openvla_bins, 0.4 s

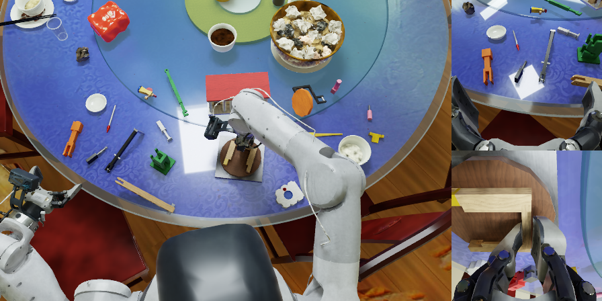R 59 -18 1179, 0 36 93, 31 -89 34, 10. L -464 68 1011, 36 -74 57, 93 34 -14, 126. Camera 1139, -1 -36 -93

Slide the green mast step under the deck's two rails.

128 128 128 128 128 128 49 128 128 128 128 128 128 255
